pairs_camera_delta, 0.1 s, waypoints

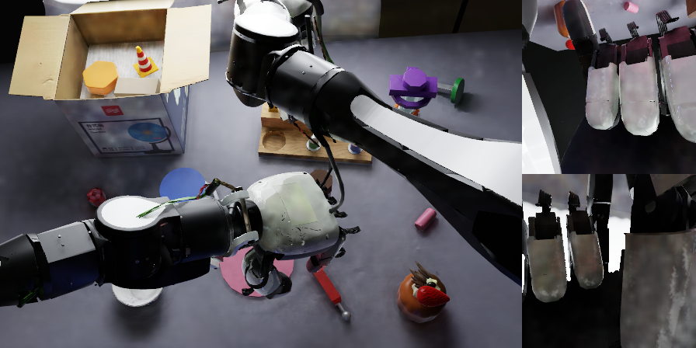R 8 -137 743, -43 34 84, -19 87 -45, 22, tips 40 95 67, 43 47 72, 22 73 5, 37 71 -9, 48 71 -25. L 46 120 660, 42 85 31, 85 -49 19, 23, tips 45 -96 69, 44 -46 72, 22 -72 11, 34 -72 -3, 47 -70 -18. Camera 712, -8 -47 -88

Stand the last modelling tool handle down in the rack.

R: position x=+0 y=+0 z=+0 rotation rx=+0.0 ry=+0.3 rz=+0.4 grip=+6 thumb thumb_x=+0 thumb_y=+0 thumb_z=+0 index index_x=+0 index_y=+0 index_z=+0 | L: position x=+18 y=+6 z=+12 rotation rx=+0.3 ry=+0.5 rz=+0.7 grip=+5 thumb thumb_x=+0 thumb_y=+1 thumb_z=+0 index index_x=+0 index_y=-1 index_z=+0
